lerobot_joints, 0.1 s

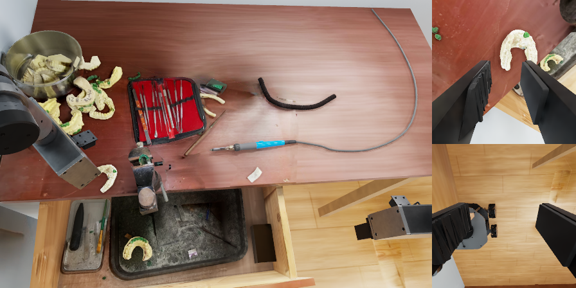R joints 128 -59 -64 -102 42 147 18, 347 -457 56, 1 0 -100, -3 -100 0, 72. L joints 7 90 -54 -51 -55 107 -8, 513 143 62, 3 -3 -100, -76 -65 -1, 32. Camera 298 -62 623, 41 -11 -90, -8 -99 9
{"right_j1.pos": 128.0, "right_j2.pos": -59.1, "right_j3.pos": -64.3, "right_j4.pos": -101.7, "right_j5.pos": 42.0, "right_j6.pos": 146.6, "right_j7.pos": 18.1, "right_grip.pos": 100, "left_j1.pos": 6.7, "left_j2.pos": 90.1, "left_j3.pos": -54.0, "left_j4.pos": -51.1, "left_j5.pos": -54.6, "left_j6.pos": 107.4, "left_j7.pos": -8.5, "left_grip.pos": 45}

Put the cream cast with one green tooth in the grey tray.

{"right_j1.pos": 128.0, "right_j2.pos": -59.1, "right_j3.pos": -64.3, "right_j4.pos": -101.7, "right_j5.pos": 42.0, "right_j6.pos": 146.6, "right_j7.pos": 18.1, "right_grip.pos": 100, "left_j1.pos": 9.7, "left_j2.pos": 91.0, "left_j3.pos": -53.2, "left_j4.pos": -50.2, "left_j5.pos": -53.2, "left_j6.pos": 104.2, "left_j7.pos": -9.4, "left_grip.pos": 44}
